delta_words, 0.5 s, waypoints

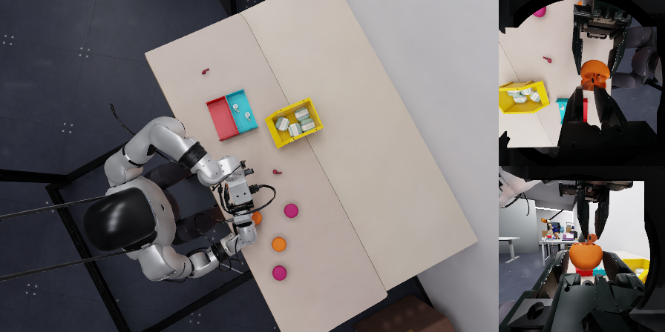R -43 926 19, -23 -25 94, 97 -2 23, 49. L -38 892 44, 6 99 -9, -94 3 -34, 16. Camera 1077, 0 100 8, 100 0 0

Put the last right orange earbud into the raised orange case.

R left 1 up 1 tipaway 0 close 43 L left 4 up 3 near 2 tipaway 3 cw 2 tipleft 2 close 6
